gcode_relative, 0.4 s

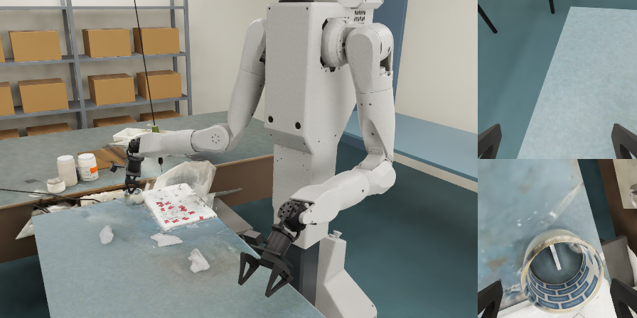R 310 -757 86, 9 -25 -96, -58 -80 15, 89. L 592 292 228, 79 8 -61, -3 -99 -17, 90. Base. Head -55 55. Camera 1240 877 882, -67 -66 -34, -70 71 0

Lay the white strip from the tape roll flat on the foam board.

T1 G91 G1 X2.5 Y4.6 Z-2.4 A1.1 B-0.1 C0.5 S49.6
T2 G91 G1 X0.0 Y0.0 Z0.0 A0.0 B0.0 C0.0 S89.5
